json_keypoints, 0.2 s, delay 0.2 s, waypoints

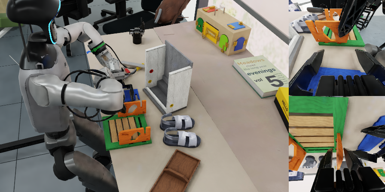R 234 -27 53, 33 -1 -94, 1 100 -1, 28. L 236 33 32, 6 -93 -37, -100 -6 0, 79. Camera 159 -756 767, 16 73 -67, 98 -21 0
{"right": {"points": [194.9, -26.0, 166.4, 233.9, -51.1, 53.2, 234.4, -3.5, 52.8]}, "left": {"points": [229.3, 144.0, 75.9, 187.1, 29.5, 31.8, 285.6, 35.7, 31.9]}}

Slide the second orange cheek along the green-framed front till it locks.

{"right": {"points": [191.5, -66.6, 215.3, 231.3, -90.6, 102.0, 231.6, -42.4, 102.2]}, "left": {"points": [217.5, 116.8, 72.9, 174.1, 2.4, 29.0, 273.8, 8.0, 29.4]}}
